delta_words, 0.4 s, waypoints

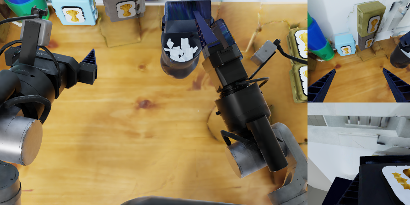R 87 666 358, -36 -22 91, 0 97 24, 3. L -171 705 311, 21 59 78, 97 -3 -24, 103. Camera 926, 0 96 27, 100 0 0

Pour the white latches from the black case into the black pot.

R right 3 up 21 away 30 tipnear 25 tipright 1 close 3
